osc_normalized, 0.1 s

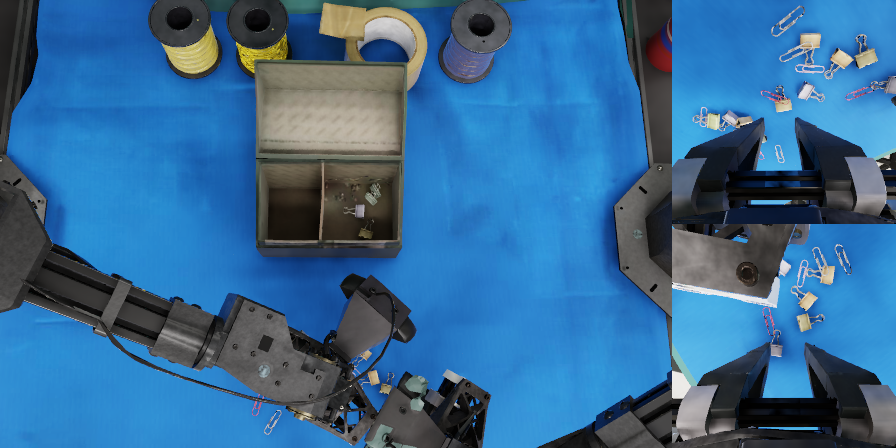R -223 -83 33, 27 38 -89, 85 -52 4, 27. L -178 22 42, 0 1 -100, -66 -75 0, 27. Camera -159 11 781, 23 -2 -97, 1 -100 2

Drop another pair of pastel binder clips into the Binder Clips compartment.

[-0.001, 0.003, 0.002, 0.004, -0.005, 0.004, 0.08, 0.000, 0.000, 0.000, 0.000, 0.000, 0.000, 0.09]
